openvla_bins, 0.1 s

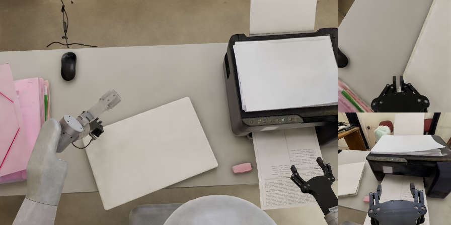R 381 150 957, -28 -77 57, 96 -26 11, 71. L -233 30 1125, 13 -10 99, 70 71 -2, 9. Camera 1147, 0 -31 -95

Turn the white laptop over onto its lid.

128 128 128 128 128 128 255 125 136 126 132 127 131 186
